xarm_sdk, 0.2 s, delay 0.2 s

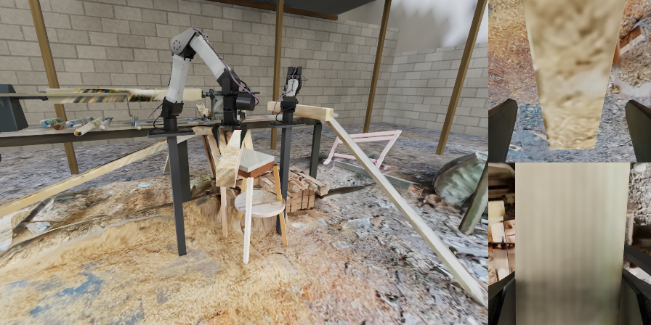R 499 -676 48, 68 3 -74, 2 -100 -2, 62. L -259 133 -19, 7 -2 -100, -44 -90 -2, 87. Camera -1135 464 214, 86 -39 -31, -41 -91 1
right.set_servo_cartesian([498.6, -675.8, 48.5, -178.5, -42.6, 0.1])
right.set_gripper_position(606)
left.set_servo_cartesian([-258.7, 132.5, -18.7, -179.1, -3.8, -26.4])
left.set_gripper_position(850)

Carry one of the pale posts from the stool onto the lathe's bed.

right.set_servo_cartesian([480.7, -680.7, 43.4, -178.0, -43.7, 3.0])
right.set_gripper_position(412)
left.set_servo_cartesian([-258.6, 132.7, -19.1, -179.1, -3.8, -26.4])
